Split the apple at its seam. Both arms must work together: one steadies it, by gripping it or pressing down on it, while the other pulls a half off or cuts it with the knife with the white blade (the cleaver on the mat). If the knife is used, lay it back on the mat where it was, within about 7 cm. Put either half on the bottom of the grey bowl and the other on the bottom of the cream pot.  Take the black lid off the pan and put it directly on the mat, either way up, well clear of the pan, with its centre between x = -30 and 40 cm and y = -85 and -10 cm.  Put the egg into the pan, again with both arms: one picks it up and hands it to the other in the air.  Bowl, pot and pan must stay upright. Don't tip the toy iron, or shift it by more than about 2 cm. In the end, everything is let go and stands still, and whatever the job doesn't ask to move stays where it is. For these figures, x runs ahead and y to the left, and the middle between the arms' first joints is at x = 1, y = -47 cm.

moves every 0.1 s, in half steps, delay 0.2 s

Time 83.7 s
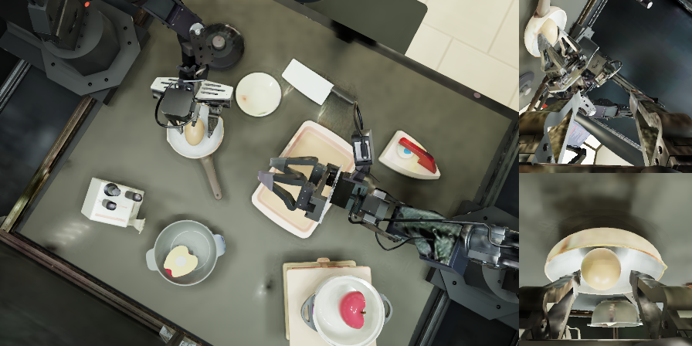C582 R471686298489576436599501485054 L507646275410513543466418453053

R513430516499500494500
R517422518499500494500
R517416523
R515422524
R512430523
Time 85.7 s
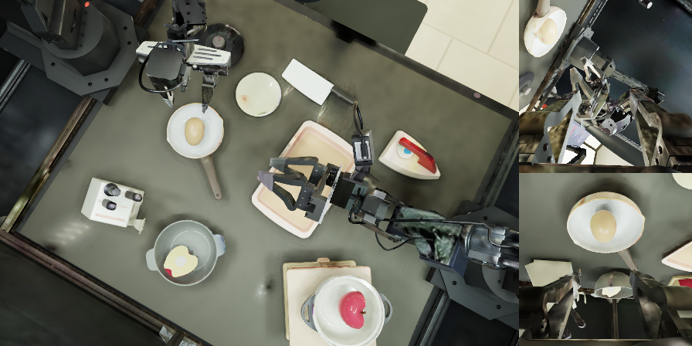C582 R472663304490576436599500485054 L507646275410513543466418453053

hold
hold
hold
hold
hold
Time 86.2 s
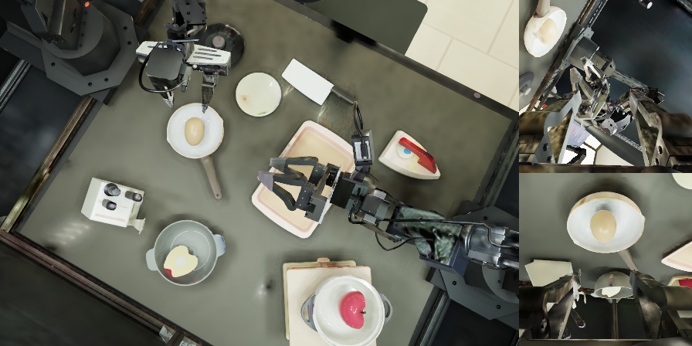C582 R472663304490576436599500485054 L507646275410513543466418453053

hold
hold
hold
hold
hold
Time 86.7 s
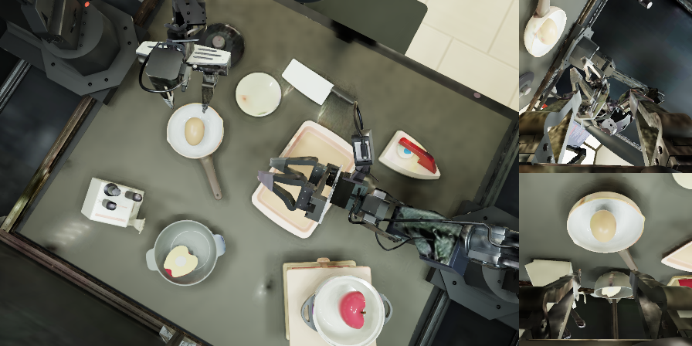C582 R472663304490576436599500485054 L507646275410513543466418453053

done
